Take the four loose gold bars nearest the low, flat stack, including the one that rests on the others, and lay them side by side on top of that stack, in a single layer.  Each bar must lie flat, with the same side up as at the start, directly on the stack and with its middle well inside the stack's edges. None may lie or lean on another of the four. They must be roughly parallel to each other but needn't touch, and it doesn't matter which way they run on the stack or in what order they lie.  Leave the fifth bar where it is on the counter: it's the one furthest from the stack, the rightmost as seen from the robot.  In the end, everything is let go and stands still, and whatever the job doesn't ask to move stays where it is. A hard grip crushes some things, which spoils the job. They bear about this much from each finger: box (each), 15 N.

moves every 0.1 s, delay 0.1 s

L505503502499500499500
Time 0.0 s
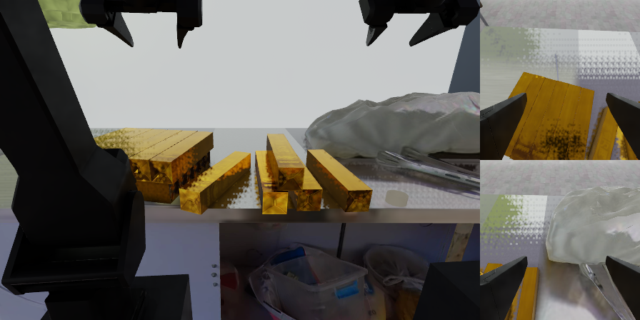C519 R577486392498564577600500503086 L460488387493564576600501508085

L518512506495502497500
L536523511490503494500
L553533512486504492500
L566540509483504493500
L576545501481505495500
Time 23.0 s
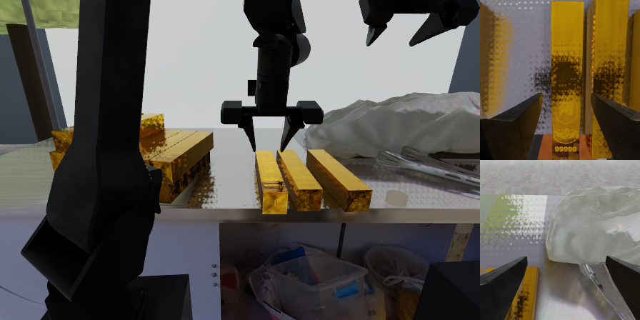C519 R577487392498564577600500503086 L515540377500598521600500499052

L500512500
L500513500
L500516500
L500516500
L500513500
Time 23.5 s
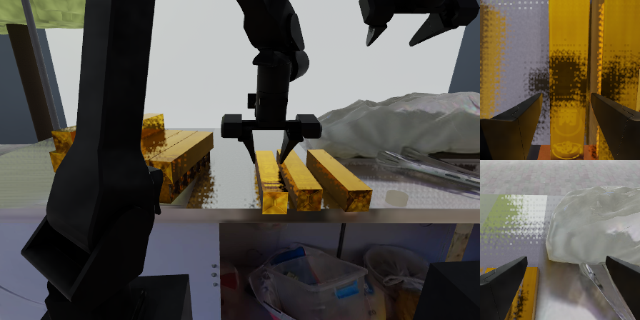C519 R577487392498564577600500503086 L515546377500598521600500499052

L500510500499500500495
L500508500500500500495
L500505500500500500495
L500502500500500500495
L500500500500500500495
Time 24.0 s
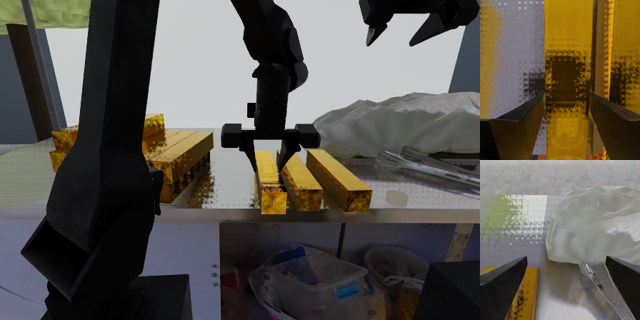C519 R577487392498564577600500503086 L515549377500598521600500499040

L501500500500500500495
L500500499500500500495
L500500500500500500495
L500495500500500500495
L500488499500500500495
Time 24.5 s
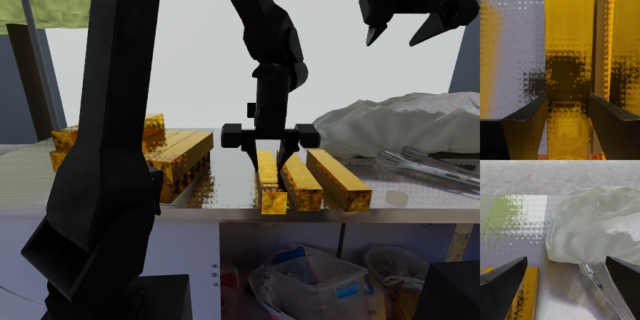C519 R577487392498564577600500503086 L515549377500598521600500499037

L500484499500500500495
L500484500500500500508
L500488500
L500488500
L500486500
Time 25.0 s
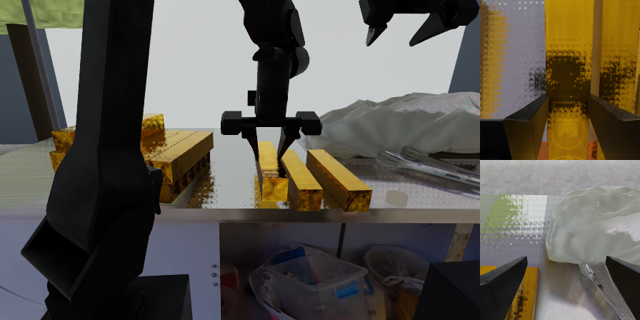C519 R577487392498564577600500503086 L515542377500598520600500499037

L500485500
L500485500
L499488500
L497488500
L494488501
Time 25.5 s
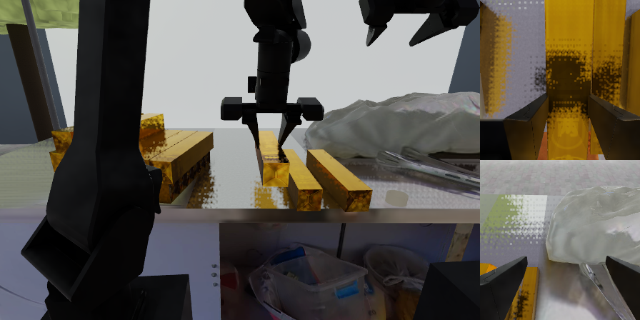C519 R577487392498564577600500503086 L515536377500598520600500499037

L493486502
L493486501
L495491500
L494491501
L494488501
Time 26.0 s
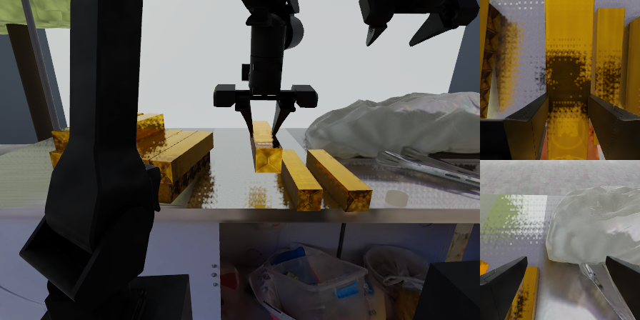C519 R577487392498564577600500503086 L512530377500598520600500499037

L493486501
L492487501
L494491501
L498496501
hold
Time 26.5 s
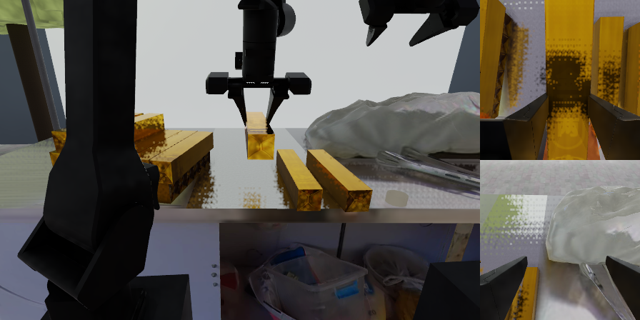C519 R577487392498564577600500503086 L509525378500598521600500499037

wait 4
L497501501
L490500505500501500500
L479500510499503500500
L470499514499504501500
L461500517499505501500
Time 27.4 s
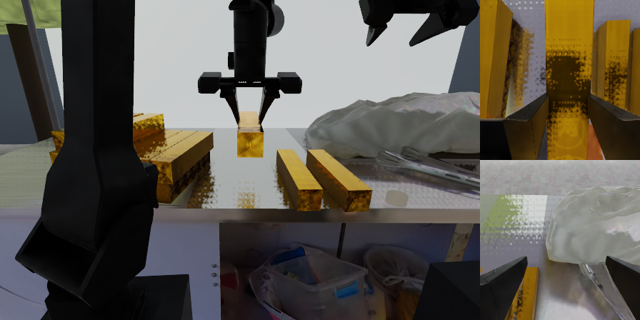C519 R577487392498564577600500503086 L502525382501598519600500496037

L454500517499505501500
L448500516500506501500
L446499514500506501500
L444499510500506500500
L444498507501506500500
